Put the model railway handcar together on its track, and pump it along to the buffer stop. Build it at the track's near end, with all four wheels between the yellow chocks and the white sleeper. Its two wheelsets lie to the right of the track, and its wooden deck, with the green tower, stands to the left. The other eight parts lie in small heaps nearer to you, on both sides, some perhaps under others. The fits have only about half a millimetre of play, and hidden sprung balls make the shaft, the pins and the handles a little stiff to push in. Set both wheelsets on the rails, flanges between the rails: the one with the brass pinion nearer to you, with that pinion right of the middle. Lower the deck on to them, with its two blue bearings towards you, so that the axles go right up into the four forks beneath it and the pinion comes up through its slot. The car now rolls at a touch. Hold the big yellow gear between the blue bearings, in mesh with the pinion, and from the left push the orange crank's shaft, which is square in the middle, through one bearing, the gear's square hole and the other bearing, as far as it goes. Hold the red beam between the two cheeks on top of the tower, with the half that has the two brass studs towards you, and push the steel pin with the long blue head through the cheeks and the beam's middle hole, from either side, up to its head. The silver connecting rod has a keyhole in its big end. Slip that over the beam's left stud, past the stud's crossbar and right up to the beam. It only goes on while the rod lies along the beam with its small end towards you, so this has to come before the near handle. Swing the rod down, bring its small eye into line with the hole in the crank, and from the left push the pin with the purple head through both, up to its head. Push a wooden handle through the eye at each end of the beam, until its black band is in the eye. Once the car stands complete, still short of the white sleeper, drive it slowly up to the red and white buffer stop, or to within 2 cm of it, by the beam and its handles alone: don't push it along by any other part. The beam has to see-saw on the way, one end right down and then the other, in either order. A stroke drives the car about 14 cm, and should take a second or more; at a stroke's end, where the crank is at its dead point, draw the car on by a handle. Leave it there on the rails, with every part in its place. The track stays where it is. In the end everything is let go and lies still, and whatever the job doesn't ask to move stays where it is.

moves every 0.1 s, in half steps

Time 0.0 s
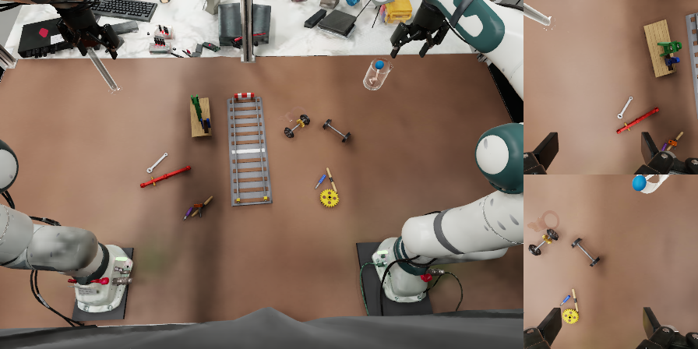C566 R617672425496600492599505511087e630614311 L386670418499600496599500487088e371614304

R481524502500506500460 L518520507500498500465
R462548503502514499460 L534542515500494500465
R451564505500516497460 L546556521502494499469
R470538500500510497460 L528534514503496500478
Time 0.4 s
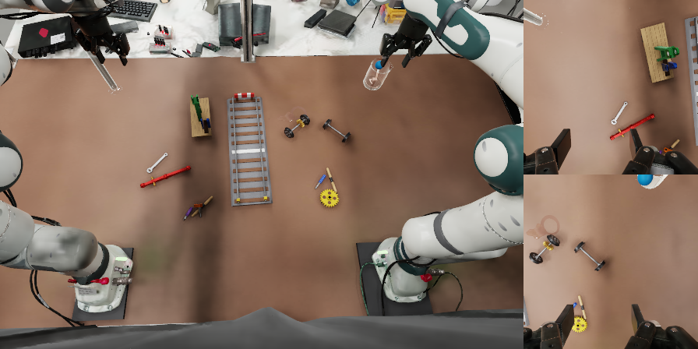C566 R610681425496600492600504502060e629614311 L393678421499600496599500490062e372615307

R476532501502510499464 L523526510503496500487
R466540505502514499474 L531534511501494502500
R451562502502516499484 L543554517500494500500
R467540503502510499493 L528538514
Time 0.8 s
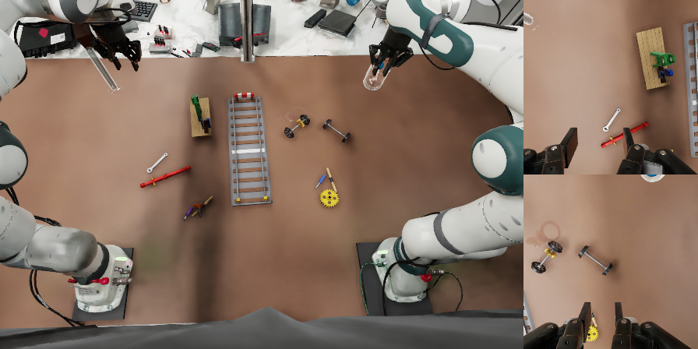C566 R603690425496600493600503493028e628614312 L400686424500600496600500493053e373616310

R475534504502510499500 L522528513503496500500
R470540503502514499500 L530530513503494500500
R452562503500516497500 L543552517501494502500
R468544504500510497500 L526538515
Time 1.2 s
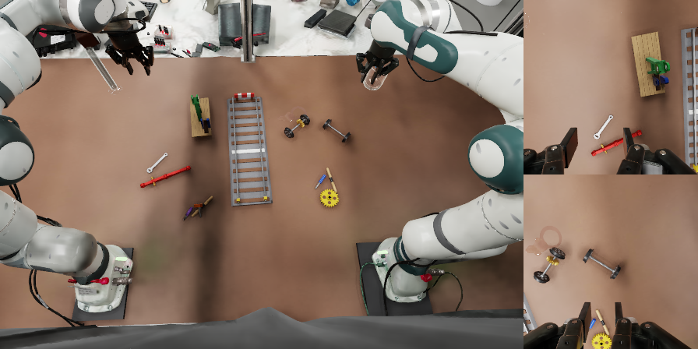C566 R596699426497600494599502484028e627615314 L406694426500600497600500497053e374617313

R474534505502510499500 L521530514503496500500
R468538504502514499500 L530530513503494500500
R451560502502516499500 L545550516501494502500
R468542504502510499500 L531538514
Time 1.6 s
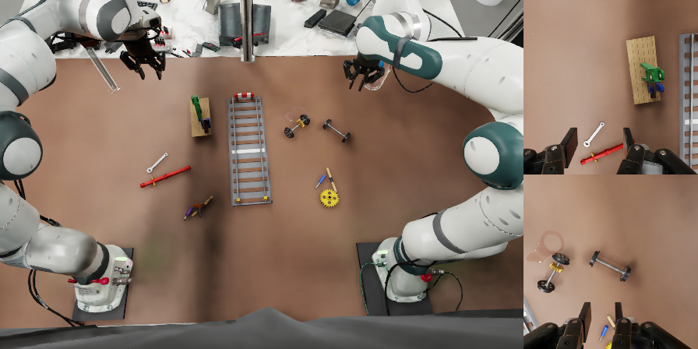C566 R588709426497600494597502475028e626616317 L413702429499600497600501500053e376619317

R475534507502510499500 L522528516502496499500
R470538503502514499500 L526528515502494499500
R450560503502516499500 L543550517502494499500
R468544504502510499500 L532540513
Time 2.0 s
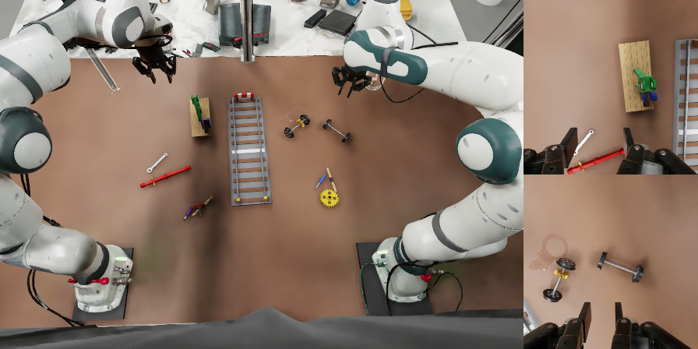C566 R581718427497600495594501466028e624618321 L420710432500600498600500504053e378622322

R476534505502510499500 L524528515501496502500
R469538506502514499500 L526528515501494502500
R452560503500516497500 L543550520501494502500
R468544504500510497500 L532540516
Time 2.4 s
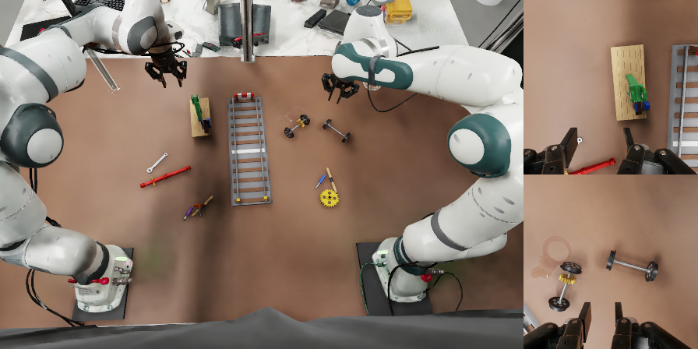C566 R574727427498600496591500458028e622620326 L426718435500600498600500507053e381625327

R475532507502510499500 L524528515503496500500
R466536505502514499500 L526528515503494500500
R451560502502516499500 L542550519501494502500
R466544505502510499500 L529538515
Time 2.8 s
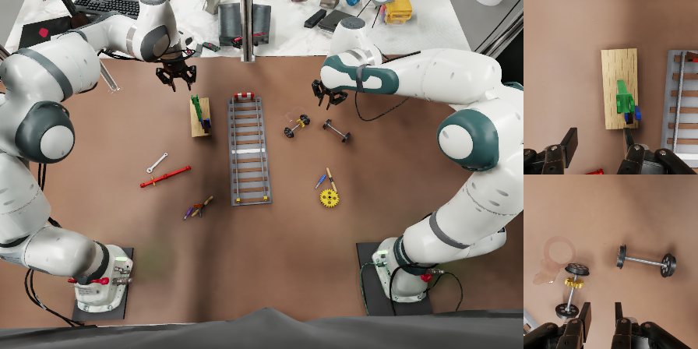C566 R567737428498600496586500450028e619623331 L433726437500600499599500511053e384629332

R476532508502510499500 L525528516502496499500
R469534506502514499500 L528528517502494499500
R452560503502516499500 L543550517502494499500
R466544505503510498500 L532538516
